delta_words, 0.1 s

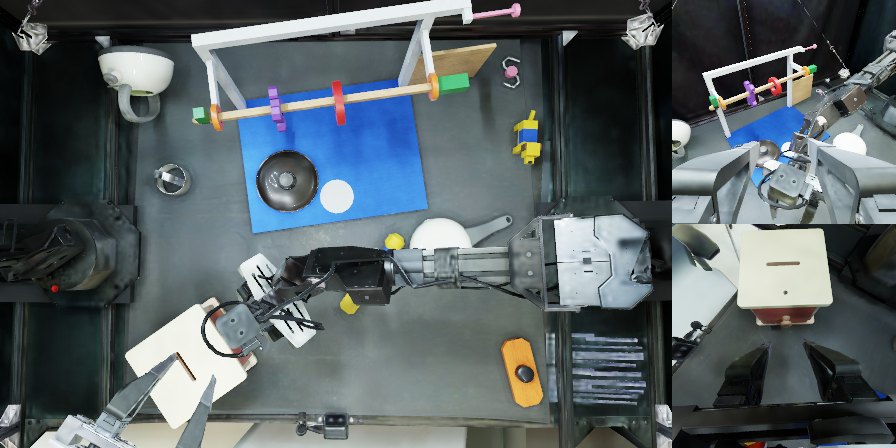R -144 764 -110, -55 73 -42, -58 3 82, 46. L -159 482 -130, 45 34 82, 87 1 -49, 40. Camera 870, -1 100 6, 100 1 0

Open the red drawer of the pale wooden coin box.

R left 11 up 3 near 9 tipleft 2 close 1 L right 1 up 6 near 1 cw 1 tipright 1 close 1
